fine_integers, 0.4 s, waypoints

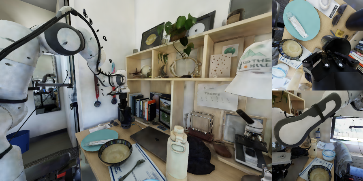R 592 183 207, 0 -3 -100, 88 48 -1, 7. Camera 161 -484 482, 65 75 -12, 76 -65 -1
59202,18296,20697,15985,26872,-350,706

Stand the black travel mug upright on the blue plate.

43371,22926,21367,18365,25537,-46,0
